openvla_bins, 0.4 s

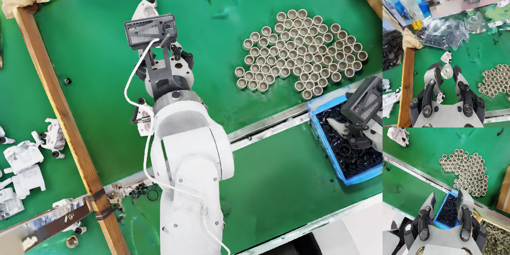R 285 -33 599, -48 -38 79, 64 -77 1, 52. L -59 -155 563, -25 -81 53, 97 -23 9, 25. Camera 820, -1 -4 -100

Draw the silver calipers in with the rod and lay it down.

128 128 128 128 128 128 110 125 113 134 129 131 131 0
